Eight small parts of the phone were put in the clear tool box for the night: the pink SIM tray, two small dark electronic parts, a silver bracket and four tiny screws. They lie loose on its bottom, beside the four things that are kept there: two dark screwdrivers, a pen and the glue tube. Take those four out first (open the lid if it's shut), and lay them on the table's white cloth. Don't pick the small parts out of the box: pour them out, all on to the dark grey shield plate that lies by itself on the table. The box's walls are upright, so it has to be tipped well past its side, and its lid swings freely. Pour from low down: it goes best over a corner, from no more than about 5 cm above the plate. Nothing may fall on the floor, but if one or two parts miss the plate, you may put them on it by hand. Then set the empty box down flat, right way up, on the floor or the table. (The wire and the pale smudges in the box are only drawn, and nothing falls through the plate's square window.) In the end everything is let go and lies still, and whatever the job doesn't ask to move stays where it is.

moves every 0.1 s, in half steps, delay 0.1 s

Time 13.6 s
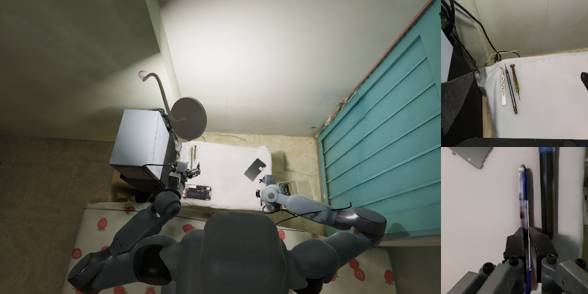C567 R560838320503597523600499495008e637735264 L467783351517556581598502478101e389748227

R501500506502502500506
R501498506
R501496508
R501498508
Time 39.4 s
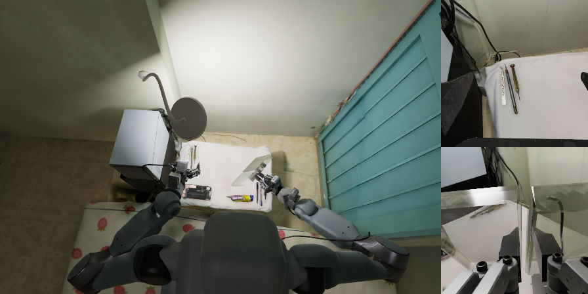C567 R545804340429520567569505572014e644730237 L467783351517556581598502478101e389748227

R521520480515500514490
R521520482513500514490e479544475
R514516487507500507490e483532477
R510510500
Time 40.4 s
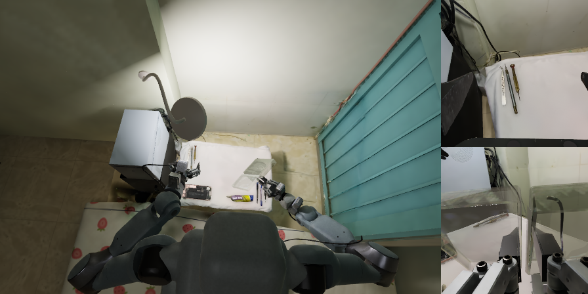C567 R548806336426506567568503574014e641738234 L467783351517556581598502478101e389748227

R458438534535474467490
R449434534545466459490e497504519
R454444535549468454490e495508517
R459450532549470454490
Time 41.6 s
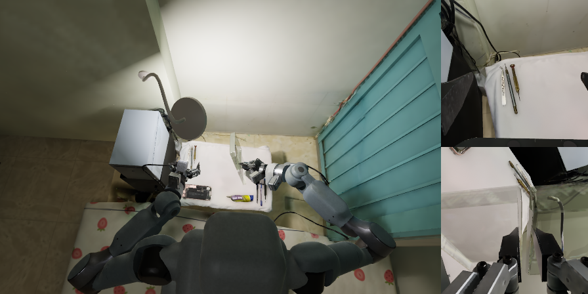C567 R527797348429559538460422548014e638739252 L467783351517556581598502478101e389748227

R454540504530474440490
R454550504530474440490
R452568503529474438490
R448578504527476436490e405558581
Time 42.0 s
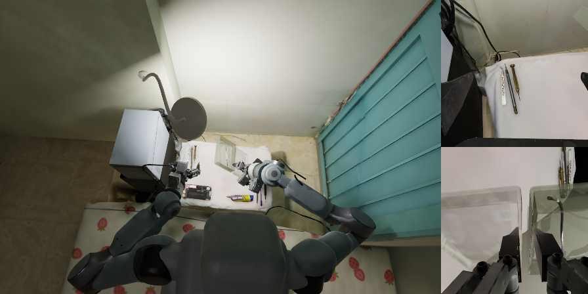C567 R521807351456578544420443520014e627746267 L467783351517556581598502478101e389748227

R447596502523480435490e384562578
R448608504521482435490
R460598501512488445490
R472582501508494456490
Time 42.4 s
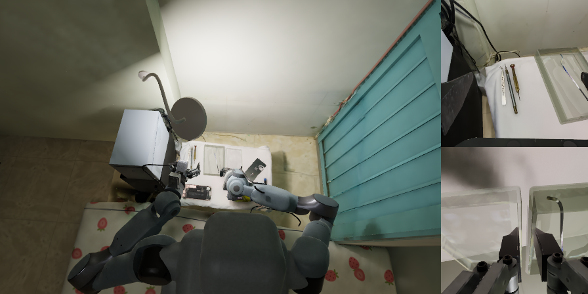C567 R510826352487583554401484500014e605757282 L467783351517556581598502478101e389748227

R491556508506498477490
R500542500501500492490
R511520502
R500508498
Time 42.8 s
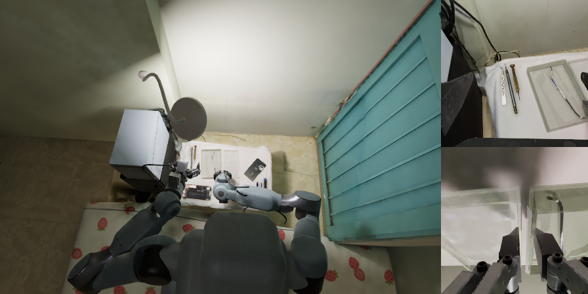C567 R508836353499583556400499498014e593761287 L467783351517556581598502478101e389748227

hold
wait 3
R500502500500500500517
R500502498500500500516
R500502498500500500514
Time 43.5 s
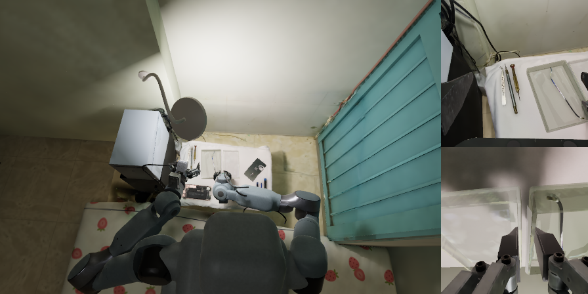C567 R508836353499583556400499498020e593761287 L467783351517556581598502478101e389748227

R502500500
R502478500
R500456502
R499420504500500502511
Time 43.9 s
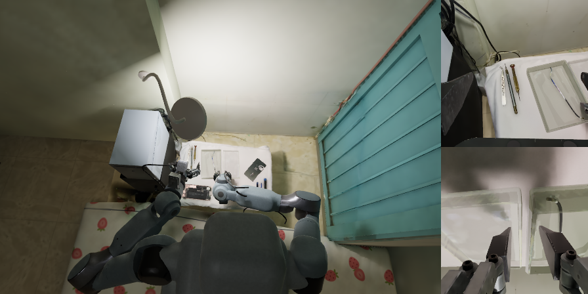C567 R508834352499583556400500498029e593760287 L467783351517556581598502478101e389748227

R501398506500500502511
R497410507502500502517e510468531
R497432505502500502511e506468531
R500466502500500500507
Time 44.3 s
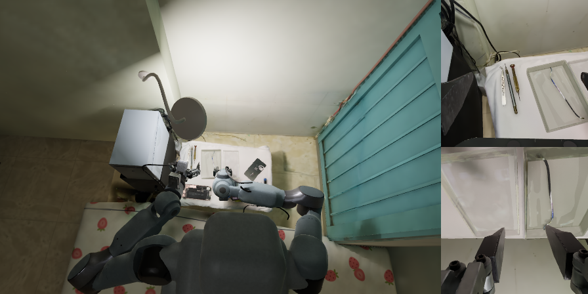C567 R508818352499583556400499499045e595756291 L467783351517556581598502478101e389748227

R500488502
hold
hold
hold
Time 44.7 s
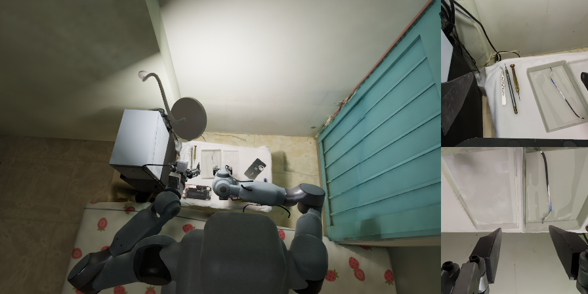C567 R508815352498583556400499499049e595754293 L467783351517556581598502478101e389748227

hold
hold
hold
hold
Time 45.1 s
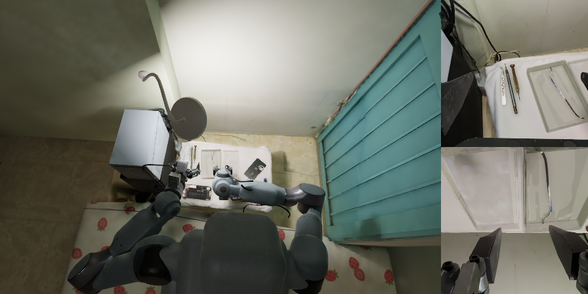C567 R508815352499583556400499499049e595754293 L467783351517556581598502478101e389748227

hold
hold
hold
hold
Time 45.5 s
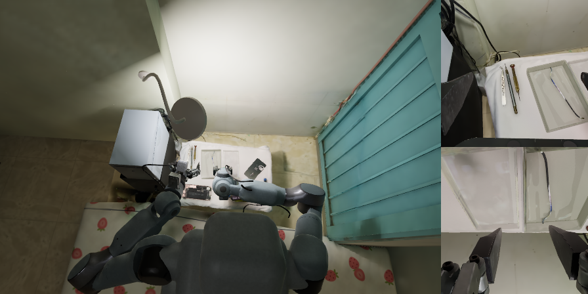C567 R508815352499583556400499499049e595754293 L467783351517556581598502478101e389748227

hold
hold
hold
hold
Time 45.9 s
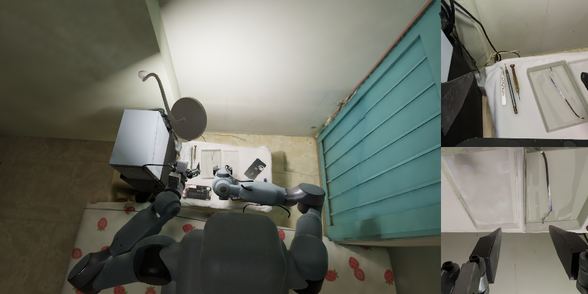C567 R508815352499583556400499499049e595754293 L467783351517556581598502478101e389748227

done
